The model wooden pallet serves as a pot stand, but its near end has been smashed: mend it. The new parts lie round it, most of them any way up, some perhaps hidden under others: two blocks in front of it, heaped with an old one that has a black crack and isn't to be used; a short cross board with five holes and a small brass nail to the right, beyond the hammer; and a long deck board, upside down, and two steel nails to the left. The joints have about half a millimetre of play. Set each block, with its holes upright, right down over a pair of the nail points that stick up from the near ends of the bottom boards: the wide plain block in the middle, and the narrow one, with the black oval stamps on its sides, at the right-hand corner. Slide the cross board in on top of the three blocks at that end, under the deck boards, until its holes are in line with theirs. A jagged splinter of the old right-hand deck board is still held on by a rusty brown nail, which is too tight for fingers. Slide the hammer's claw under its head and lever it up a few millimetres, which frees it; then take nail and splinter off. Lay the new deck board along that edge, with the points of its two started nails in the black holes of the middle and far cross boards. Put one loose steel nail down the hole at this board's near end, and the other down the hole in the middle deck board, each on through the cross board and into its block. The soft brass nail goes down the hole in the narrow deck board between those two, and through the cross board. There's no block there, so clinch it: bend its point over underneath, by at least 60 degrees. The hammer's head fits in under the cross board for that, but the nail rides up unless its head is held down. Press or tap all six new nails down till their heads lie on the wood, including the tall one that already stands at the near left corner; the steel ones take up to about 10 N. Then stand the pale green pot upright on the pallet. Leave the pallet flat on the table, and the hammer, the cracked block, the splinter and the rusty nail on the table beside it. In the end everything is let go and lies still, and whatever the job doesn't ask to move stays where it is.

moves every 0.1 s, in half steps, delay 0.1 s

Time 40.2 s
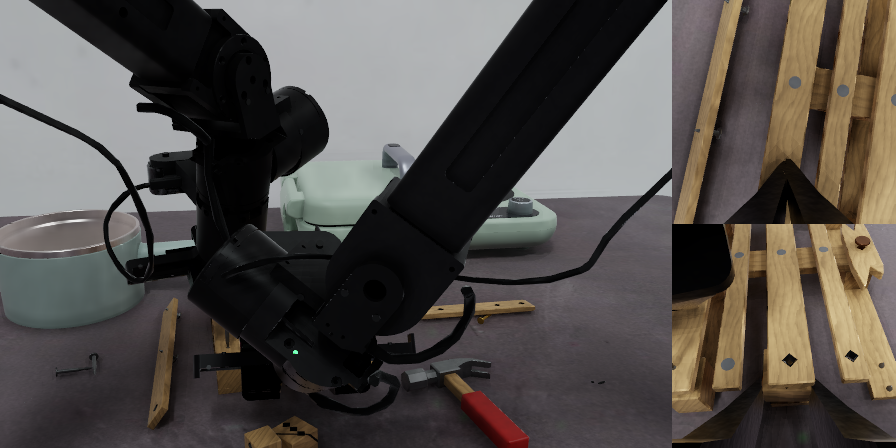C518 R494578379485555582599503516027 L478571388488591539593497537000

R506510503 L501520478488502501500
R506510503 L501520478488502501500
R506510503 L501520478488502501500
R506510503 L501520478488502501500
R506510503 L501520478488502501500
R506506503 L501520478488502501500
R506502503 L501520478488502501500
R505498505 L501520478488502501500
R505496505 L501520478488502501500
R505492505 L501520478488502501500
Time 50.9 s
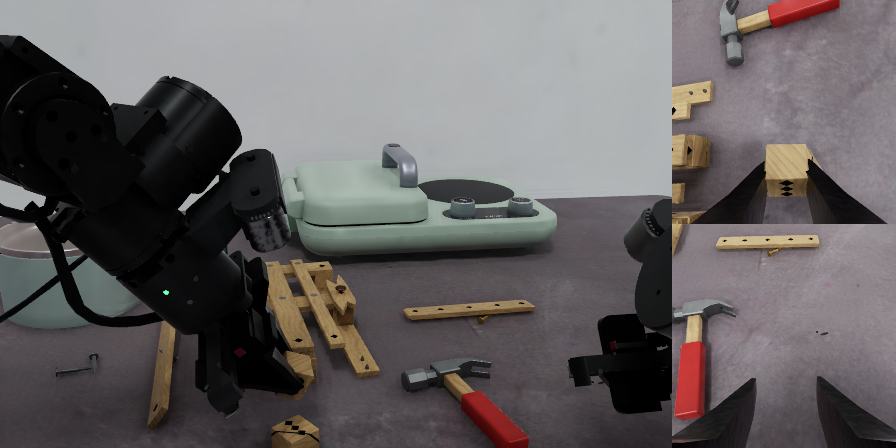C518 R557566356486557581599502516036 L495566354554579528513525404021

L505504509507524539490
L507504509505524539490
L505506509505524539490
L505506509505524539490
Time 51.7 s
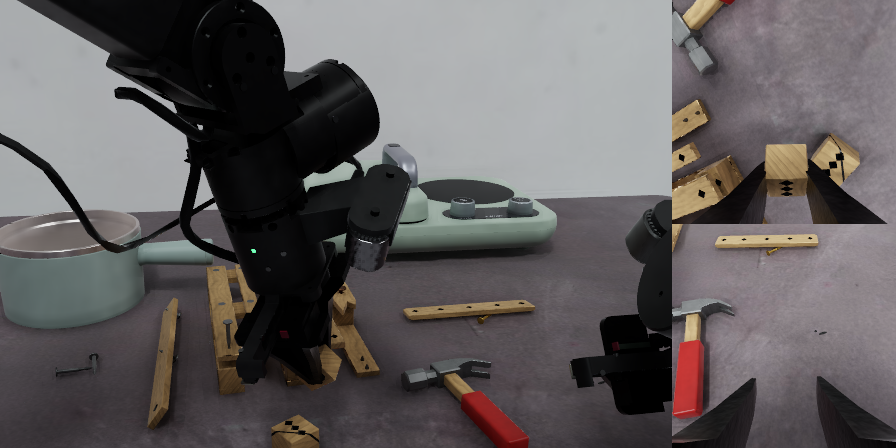C518 R557566355486557581599502516036 L499567359520595524470530409021

L503508508505524539490
L503510508505524539490
L501512508505524541490
L501512508505524541490
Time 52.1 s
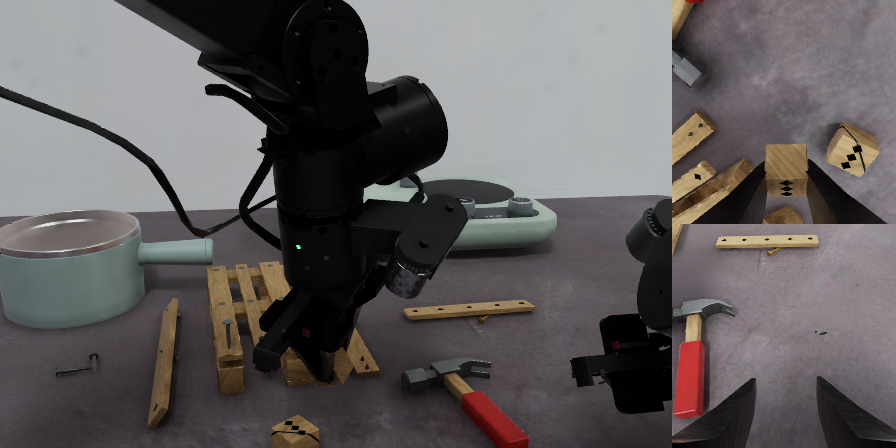C518 R557566355486557581599502516036 L502568361502596527451525416021

L501514508505526541490
L501516508505526541490
L501520508505524541490
L503524510503524541490
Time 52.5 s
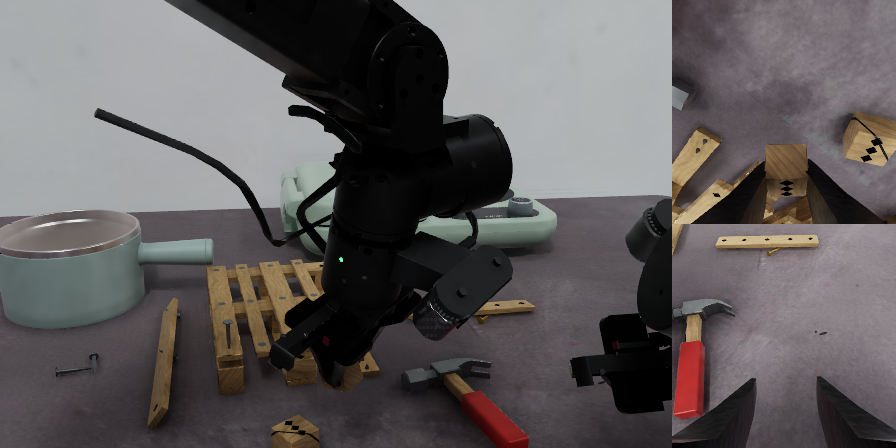C518 R557566355486557581599502516036 L504571363484593533434515426021

L499526508502520534490
L496524503501514526490
L496520501502510520490
L498516502500510516490
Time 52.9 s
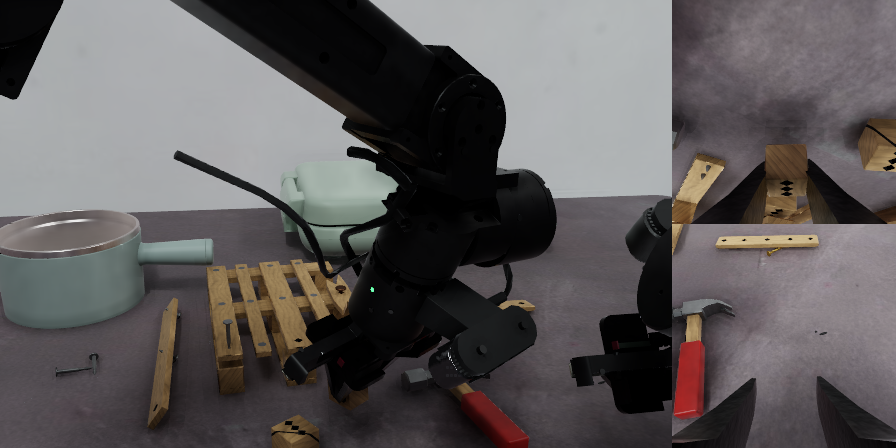C518 R557566355486557581599502516036 L505576365472588537425504434021

L496512501499508512490
L496512500499504508490
L496516500499502506490
L496520498
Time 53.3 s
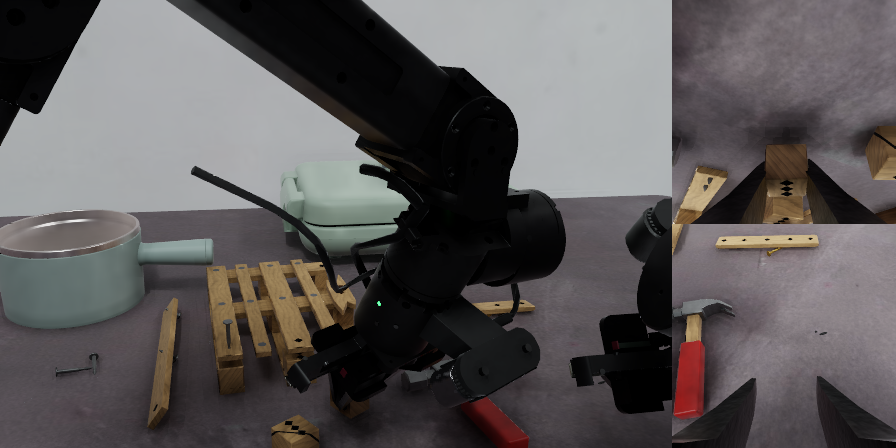C518 R557566355486557581599502516036 L505578366470587539423502437021

L494516497497502506490
L494508497
L494506497
L492506497
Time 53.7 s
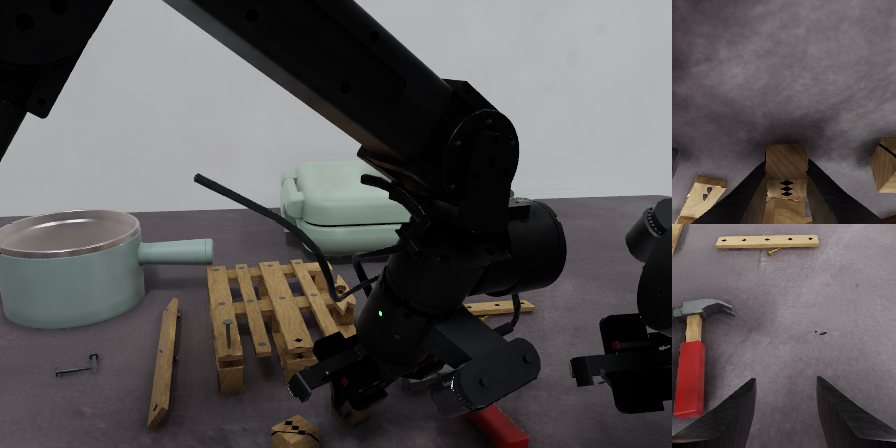C518 R557566355486557581599502516036 L505579366470587539422502437021

L494506497
L492506497
L494506497
L495504495
L495504495
L494504497
L496504498
L496504498
L497504496498498502515
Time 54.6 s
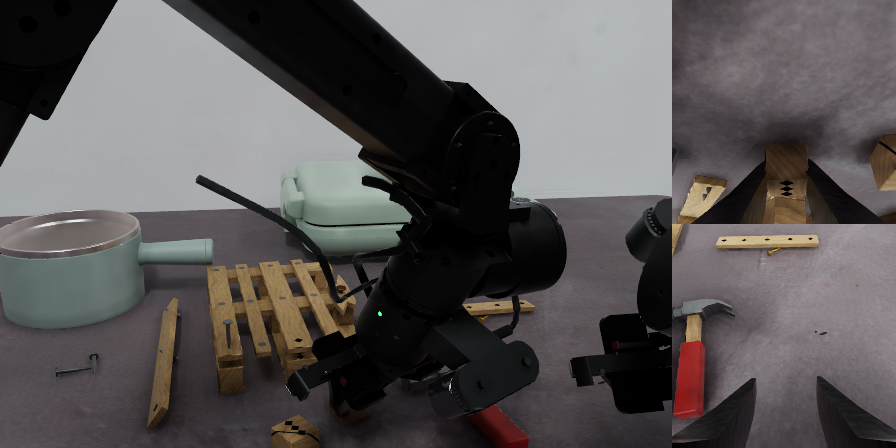C518 R557566355486557581599502516036 L505579366469586540422501438021

L497504496498498502515
L498500498500498500510
L506496503
L506496503
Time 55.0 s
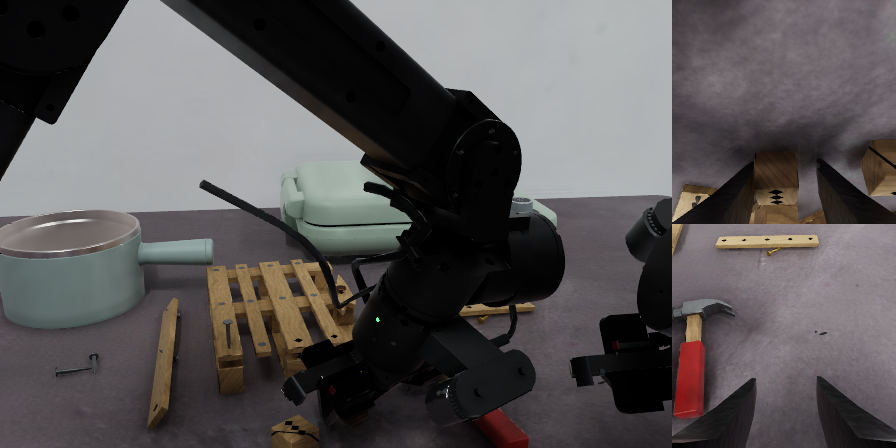C518 R557566355486557581599502516036 L504580365467586538422498437034

L506496503
L504496502
L504496502
L505474493500498496500
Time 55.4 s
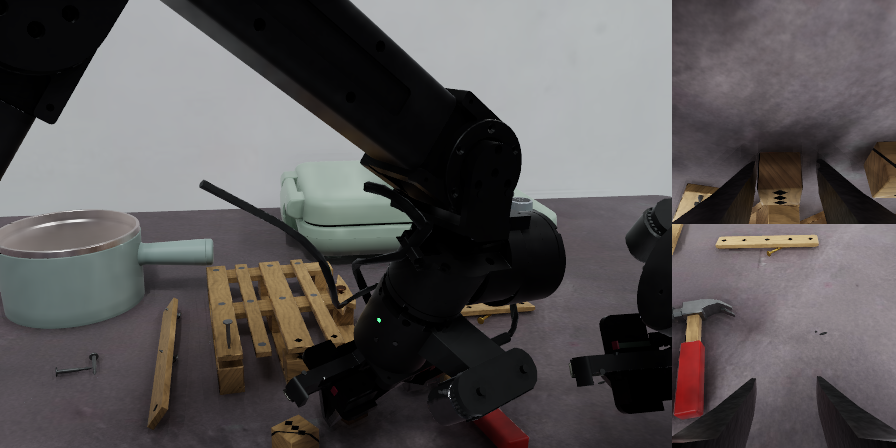C518 R557566355486557581599502516036 L504580365467586538423499437035

L508452481501494494500
L497456477499482488500
L481474477498472482500
L470490480498466480500
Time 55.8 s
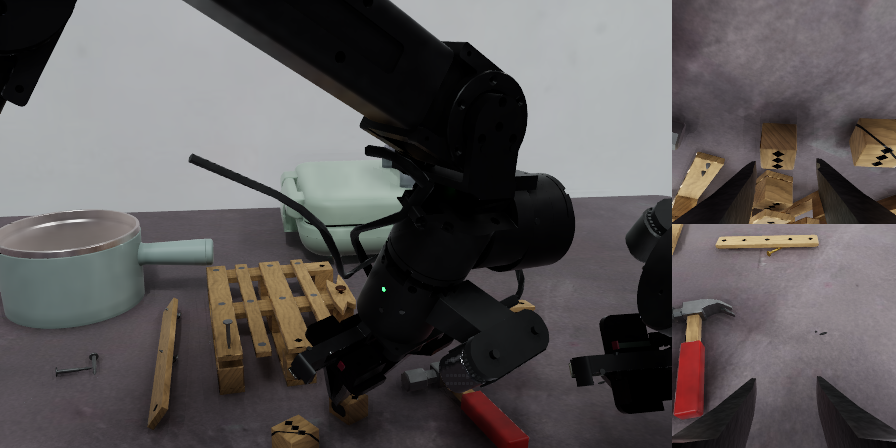C518 R557566355486557581599502516036 L505574363470588538425503434035

L470496484501464478500
L473498487501464476500
L475498489499464474500
L475498489501464474500
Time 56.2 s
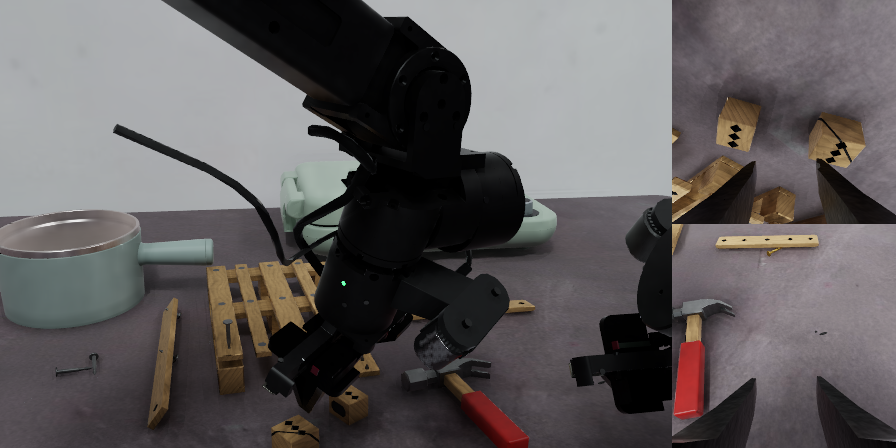C518 R557566355486557581599502516036 L498573359475592530445512417035

L477498487501466474500
L477496487501466474500
L479496489501464474500
L479496491501464474500
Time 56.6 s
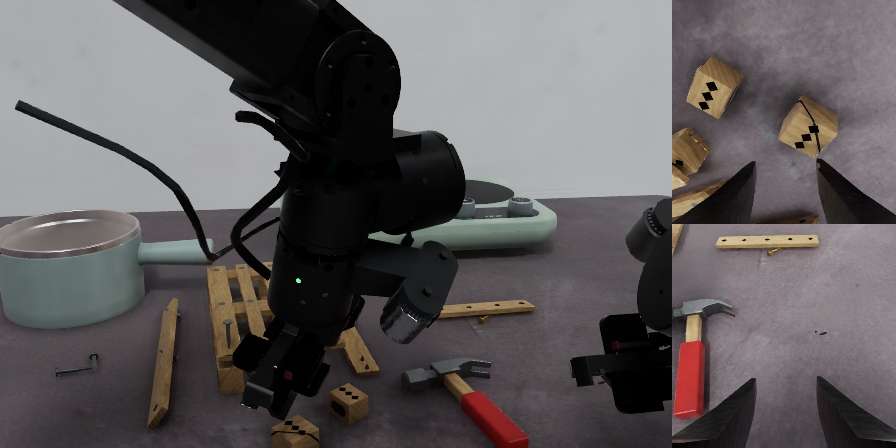C518 R557566355486557581599502516036 L493572357482595526465518408035

L477496489501464474500
R479504504492510503500 L477496489501464474500
R459508509481522506500 L479496489501464474500
R444510509476528513500 L479496491501464474500
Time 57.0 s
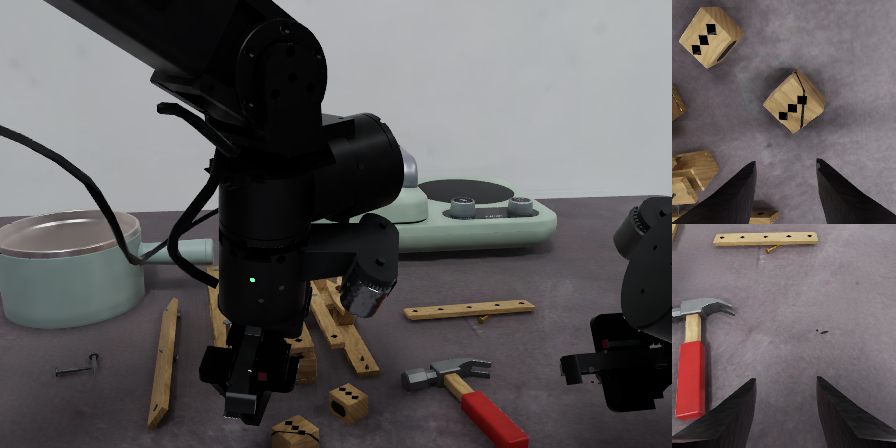C518 R555566356490559580599501512036 L487572354492597523493522403035

R442510509476530515500 L479494491501466474500
R444512509476532513500 L479494491501466474500
R446512510476532513500 L479494491501464474500
R449514508476532511505 L479494493501464474500
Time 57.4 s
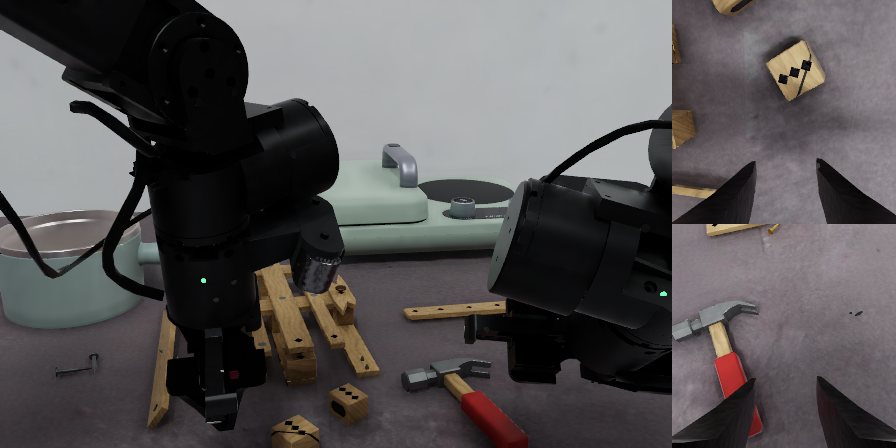C518 R545567358499569572600507494036 L482571352501598522515522404035

R451514506477530509505 L479494493501464474500
R455514507475530507500 L479494493503464474500
R455514507475532507500 L479494493503466474500
R455514505475532507500 L481492494503466474500
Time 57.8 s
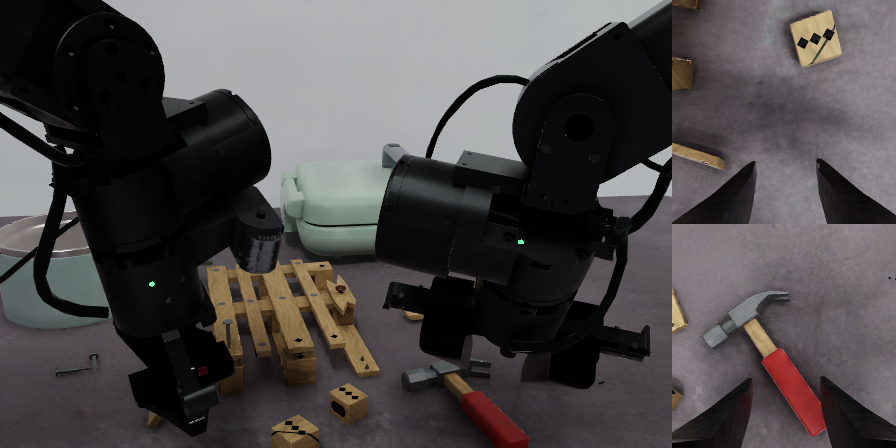C518 R534569360506579560596512474040 L477571349510597523540517410035

R457514505473532507500 L479492493501464474500
R457514505473532507500 L479492493501464472500
R457514503473530505500 L478492495503464474500
R458516501473530505500 L478492495503466474500
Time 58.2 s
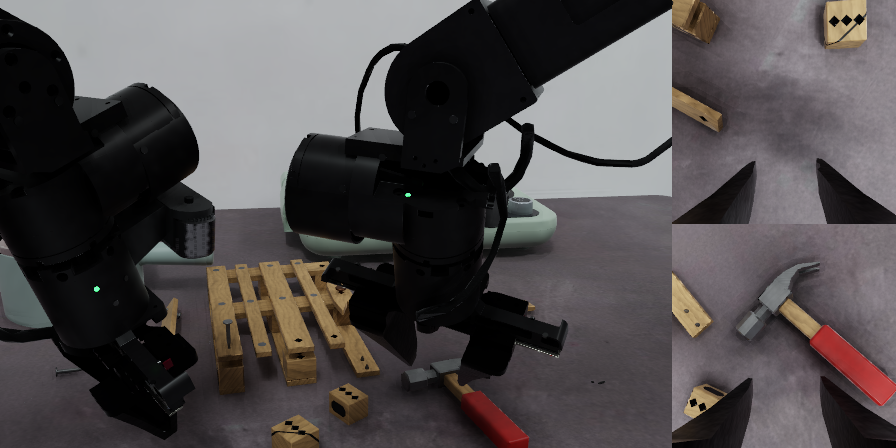C518 R523570362511588545587513453040 L471570347519594527562509422035

R457516503473530505500 L476490495503466474500
R462514501475530503500 L488492499502478482500
R470512500480526502500 L500494504503490492500
R480512498482520500500 L503496506
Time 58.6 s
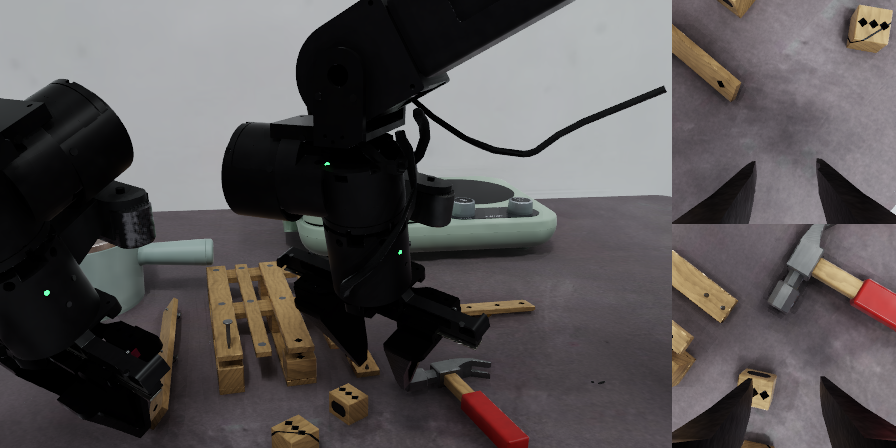C518 R511571364513595527575509435040 L467569345526591531577500437035

R492510497488512499500 L503494506
R494510497490510499500 L503494506
R492510499490510499500 L503494506
R492512499488510499500 L501496506
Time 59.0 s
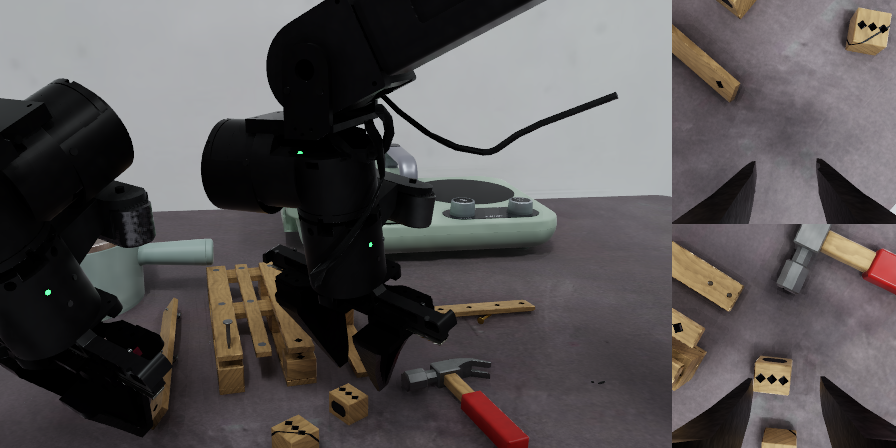C518 R507572364512597520570506428040 L467569345527591532578499437035

R494510497488510497500 L500498504
R494510497490510497500
R494510497490510497500
R496510498490508497500
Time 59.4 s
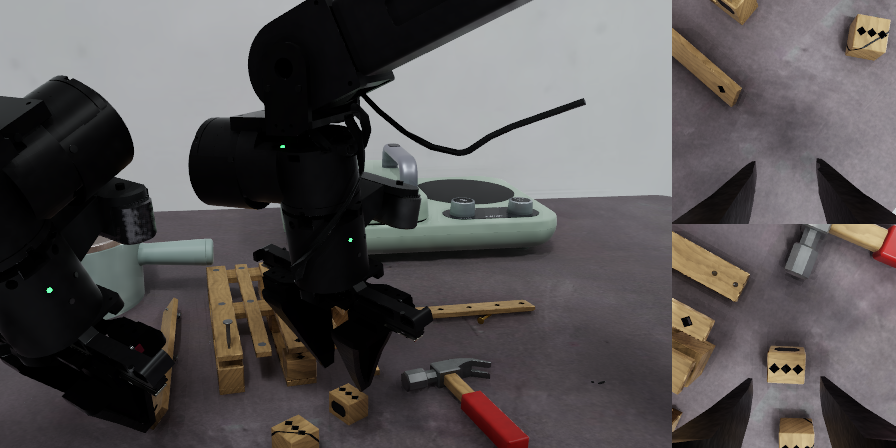C518 R504572365512598514565503424040 L467568346527590533578499437035

R502510498494506497500
R506510497497502496500
R508508497497502496500
R508508497497502496500
